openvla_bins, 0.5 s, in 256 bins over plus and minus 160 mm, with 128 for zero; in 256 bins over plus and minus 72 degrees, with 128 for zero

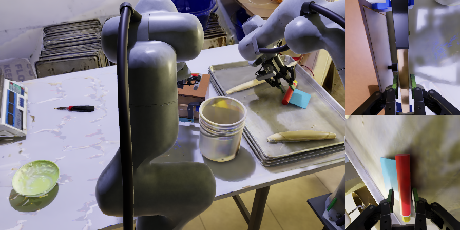R 496 -112 1536, 54 79 28, -69 22 69, 39. L -7 -41 1415, -2 76 65, -21 63 -74, 27. Camera 966, -1 -77 -64

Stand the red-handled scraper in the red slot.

132 134 130 128 128 128 116 129 84 90 128 128 128 78
